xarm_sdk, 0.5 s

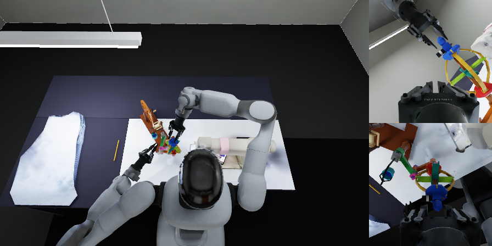R 339 123 350, -38 30 -88, -57 -82 -3, 34. L 334 222 289, 81 -59 6, -39 -61 -69, 12. Camera -170 42 1427, 50 1 -87, 1 -100 0
right.set_servo_cartesian([339.5, 122.8, 350.0, -177.7, 28.7, -33.8])
right.set_gripper_position(286)
left.set_servo_cartesian([333.6, 221.6, 289.3, -85.1, -46.2, -129.7])
left.set_gripper_position(101)

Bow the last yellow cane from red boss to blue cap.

right.set_servo_cartesian([336.8, 121.3, 350.4, -177.6, 30.0, -56.2])
right.set_gripper_position(291)
left.set_servo_cartesian([363.8, 324.2, 322.3, -128.1, -56.5, -77.9])
left.set_gripper_position(105)
